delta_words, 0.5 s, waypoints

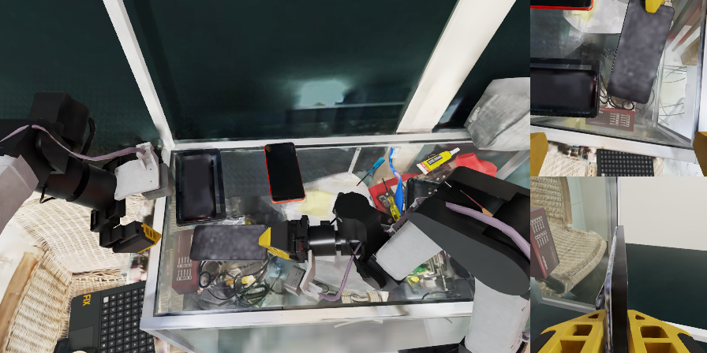R 2 656 245, -97 24 5, -24 -97 -1, 11. L -185 530 259, 53 84 12, 20 1 -98, 93. Camera 715, 0 86 52, 100 0 0

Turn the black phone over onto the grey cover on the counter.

R right 1 down 4 away 1 tipnear 2 close 11 L left 8 down 9 near 4 tipnear 1 ccw 1 tipleft 1 open 1
